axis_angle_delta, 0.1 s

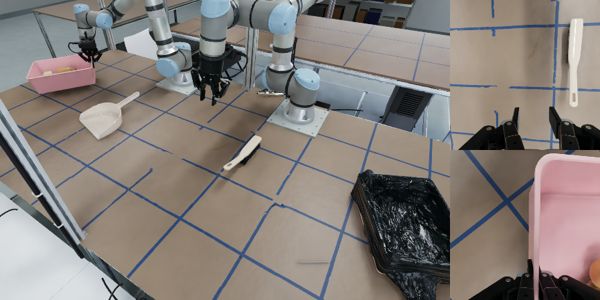R 284 -822 111, 9 -7 -99, 79 -61 12, 4. L 506 174 299, 0 -12 -99, -1 99 -12, 45. Camera 1158 643 763, -64 -40 -65, -53 85 0

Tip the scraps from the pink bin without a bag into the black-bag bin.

right position: 5.8 3.8 0.9; rotation: 0.01 -0.01 1.00 11.8; gripper: 0.0
left position: 0.0 0.0 0.0; rotation: -1.00 0.02 -0.08 0.1; gripper: 4.5
